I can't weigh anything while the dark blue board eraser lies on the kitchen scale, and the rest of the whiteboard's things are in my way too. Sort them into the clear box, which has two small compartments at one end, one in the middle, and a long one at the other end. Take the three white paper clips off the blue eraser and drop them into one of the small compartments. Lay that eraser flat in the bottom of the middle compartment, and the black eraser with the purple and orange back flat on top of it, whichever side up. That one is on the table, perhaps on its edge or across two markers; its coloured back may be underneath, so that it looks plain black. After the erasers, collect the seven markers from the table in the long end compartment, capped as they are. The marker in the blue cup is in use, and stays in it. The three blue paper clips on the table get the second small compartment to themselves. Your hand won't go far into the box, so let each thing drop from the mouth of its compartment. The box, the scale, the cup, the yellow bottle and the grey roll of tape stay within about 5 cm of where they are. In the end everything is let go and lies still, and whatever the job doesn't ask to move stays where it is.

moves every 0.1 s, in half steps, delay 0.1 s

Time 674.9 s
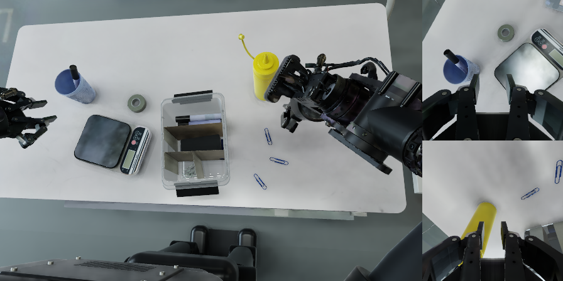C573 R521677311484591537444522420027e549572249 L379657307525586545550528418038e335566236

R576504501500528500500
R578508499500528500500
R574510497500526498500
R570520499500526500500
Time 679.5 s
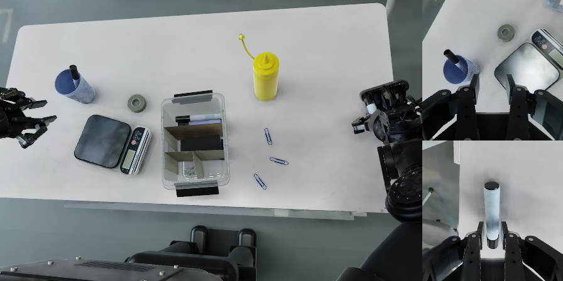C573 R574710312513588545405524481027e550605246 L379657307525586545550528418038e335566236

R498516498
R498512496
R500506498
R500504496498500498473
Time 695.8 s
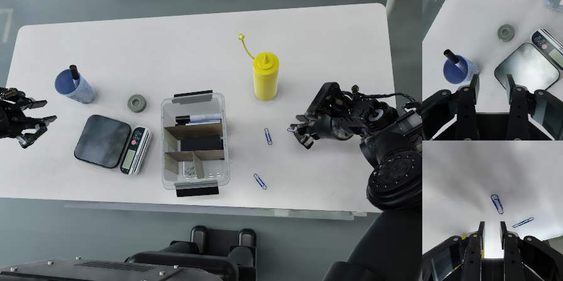C573 R523705307453583530444498417025e545604250 L379657307525586545550528418038e335566236

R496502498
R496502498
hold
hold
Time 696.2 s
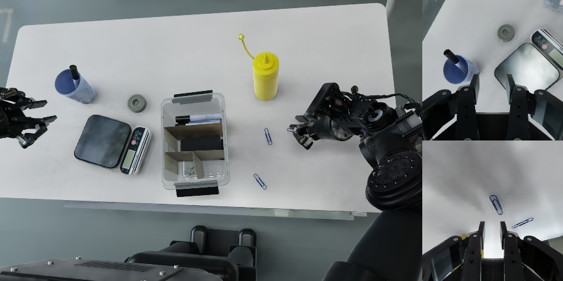C573 R522705307452583530444497417025e545605250 L379657307525586545550528418038e335566236

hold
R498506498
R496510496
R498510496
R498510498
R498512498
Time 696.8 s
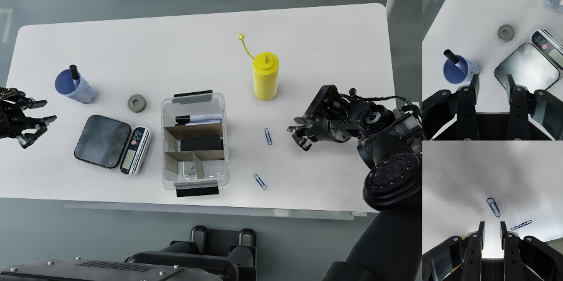C573 R522707306452583529444497417025e544606250 L379657307525586545550528418038e335566236

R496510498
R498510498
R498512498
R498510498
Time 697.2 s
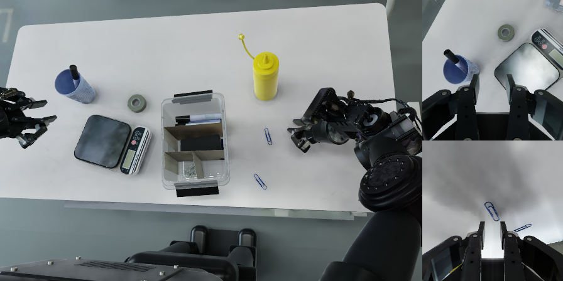C573 R521710306452583529444497417025e543608250 L379657307525586545550528418038e335566236

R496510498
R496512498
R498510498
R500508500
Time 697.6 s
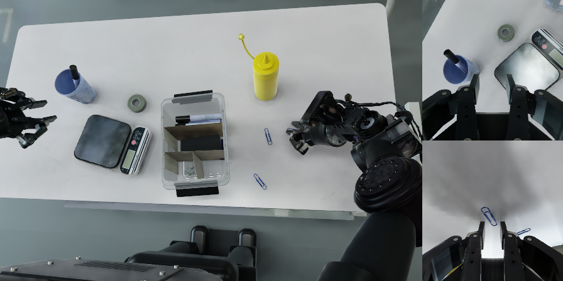C573 R520712305452583529444497417025e543610250 L379657307525586545550528418038e335566236

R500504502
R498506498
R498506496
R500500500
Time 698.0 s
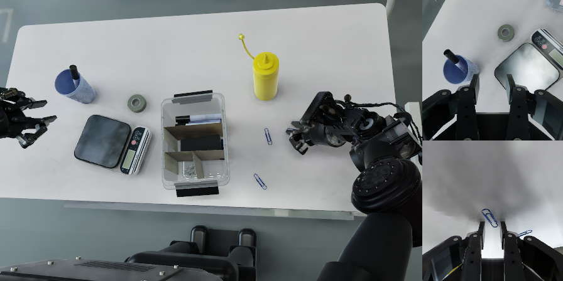C573 R520712306452582530444498417025e542611249 L379657307525586545550528418038e335566236

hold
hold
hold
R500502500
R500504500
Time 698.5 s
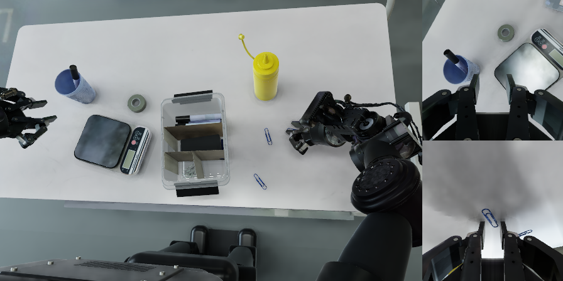C573 R520712306452583530444497417025e542611249 L379657307525586545550528418038e335566236

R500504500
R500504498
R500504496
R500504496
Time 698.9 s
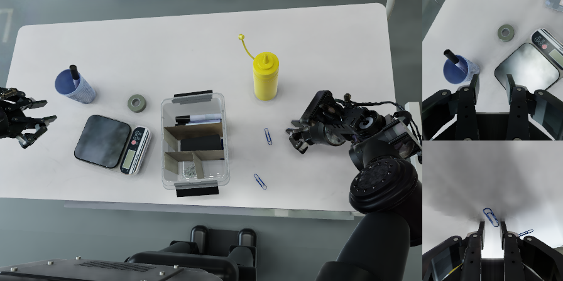C573 R520712306452583530444498417025e542611249 L379657307525586545550528418038e335566236

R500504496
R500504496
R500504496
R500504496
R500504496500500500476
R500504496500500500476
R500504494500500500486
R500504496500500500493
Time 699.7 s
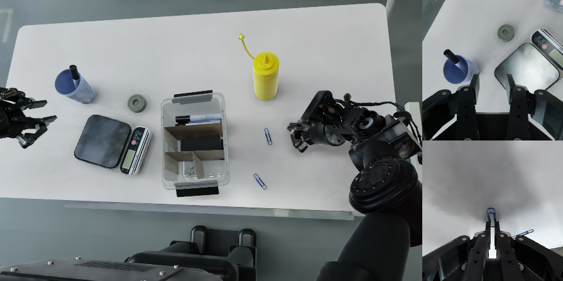C573 R520712306452582531444498417008e542611249 L379657307525586545550528418038e335566236

R500504496498500500493
R500504496498500500493
R500504496
R500504496
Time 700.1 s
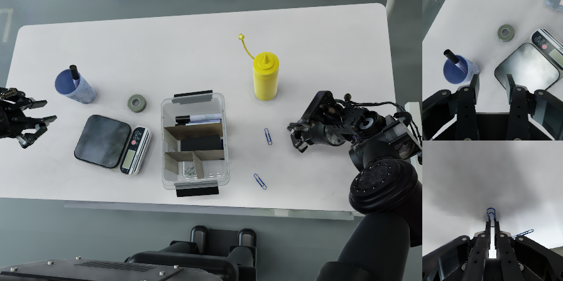C573 R520712306452582530444498417008e542611249 L379657307525586545550528418038e335566236

R500504496
R500504496
R500504496
R500504496
R500504496
R500504496
R500494494
R498484494
R489452493500496494493
R482424497501496492493
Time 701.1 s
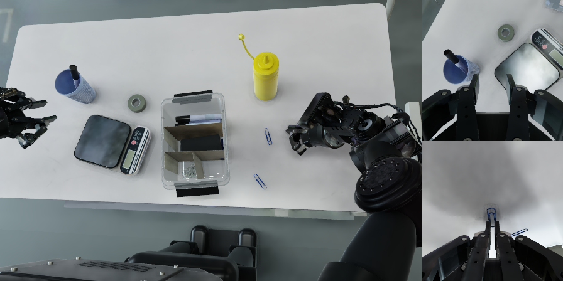C573 R519710303453584528445497417007e544604250 L379657307525586545550528418038e335566236

R463402492501494490493
R455396487501492486493
R447390486501490484493
R447390486501488484493
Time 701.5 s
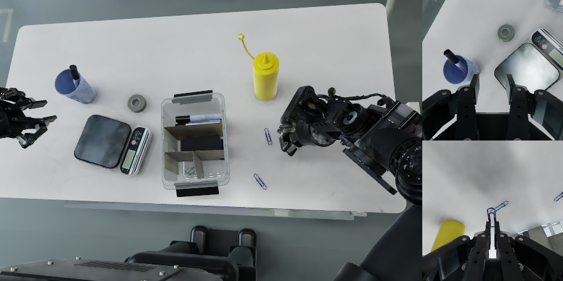C573 R510692299460589524449500414007e547584251 L379657307525586545550528418038e335566236

R437406480501488486493
R430422477501490486493
R426452473499490488493
R424474477499490490493
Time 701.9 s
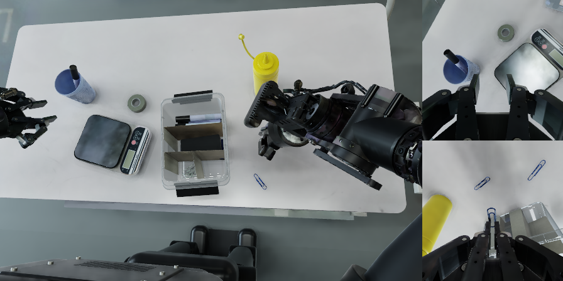C573 R497677293468593520455504411007e544570252 L379657307525586545550528418038e335566236

R430488473497490490493
R455492485500494496493
R455494487502494496493
R446496480499494492493
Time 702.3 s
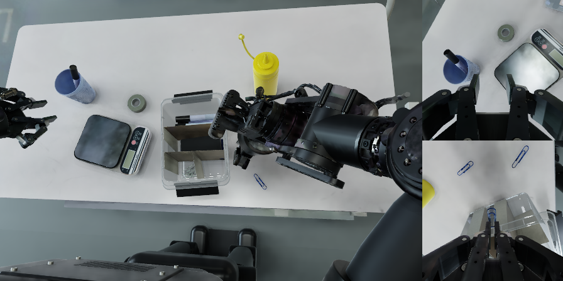C573 R488677288473595517459505409007e537568256 L379657307525586545550528418038e335566236

R428494469497490492493
R453496483500494494493
R453500483500494494493
R451502483499494492493
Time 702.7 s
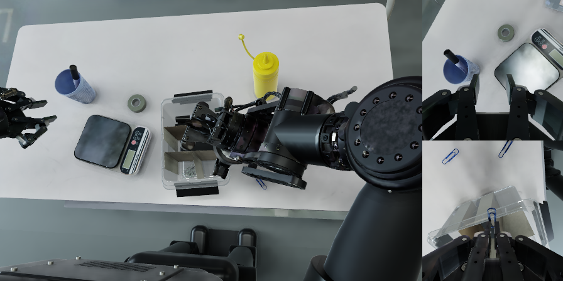C573 R477677283478596514463505407007e529568259 L379657307525586545550528418038e335566236

R445500482500492494493
R459500489500496496493
R470506494500498496493
R478512497
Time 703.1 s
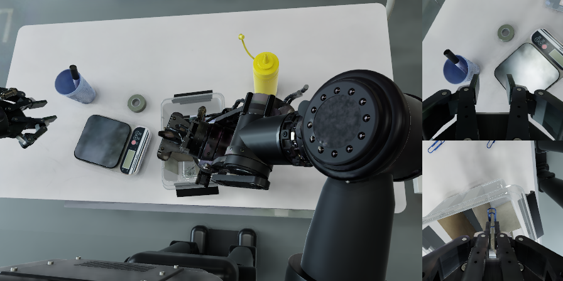C573 R469678279481598512467505406007e521569262 L379657307525586545550528418038e335566236

R482514497500498498493
R486512497
R488510499500498500493
R492506501
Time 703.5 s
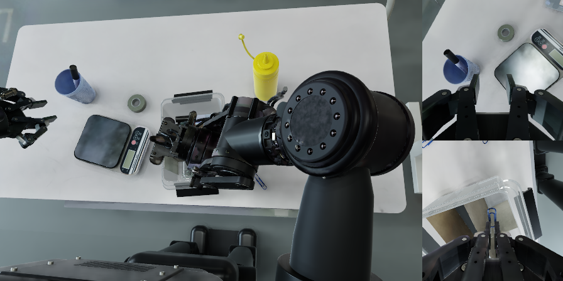C573 R466681277482598511469505405007e518571263 L379657307525586545550528418038e335566236

R494508504
R496510506
R498512504
R500506504
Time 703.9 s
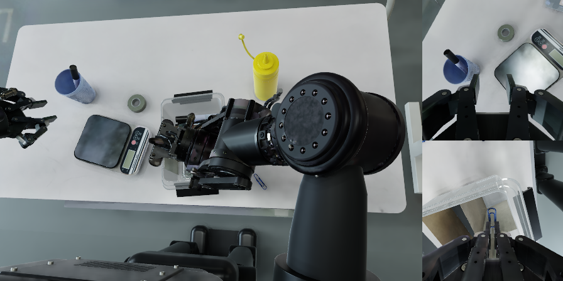C573 R465683277482598510469504405007e517573264 L379657307525586545550528418038e335566236

R500502506e506510502
R500500506e506508500
R498498506
R498496506
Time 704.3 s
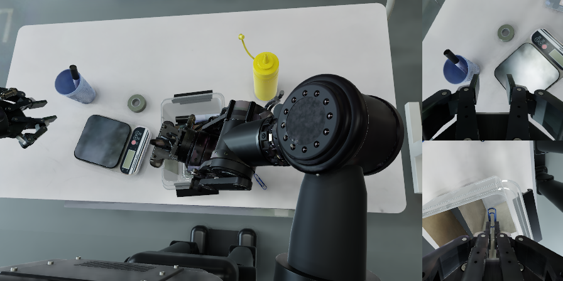C573 R465684277482598510469505405007e518574264 L379657307525586545550528418038e335566236

R498496506
R498498506
R500498506
hold
hold
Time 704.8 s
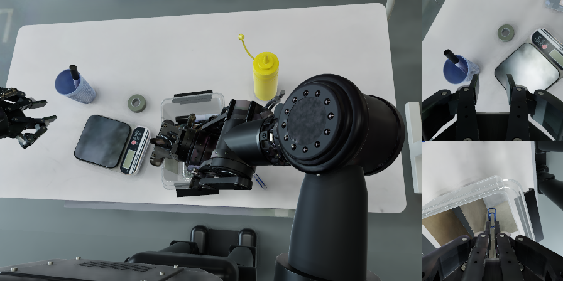C573 R466683278482598511469505405007e518574264 L379657307525586545550528418038e335566236

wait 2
R498500500500500500518
R500500500500500500518
R500500498500500498514
hold
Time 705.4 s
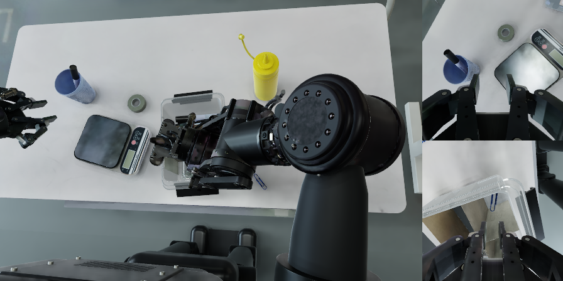C573 R465683278482598511469505405023e518574264 L379657307525586545550528418038e335566236

hold
hold
hold
hold
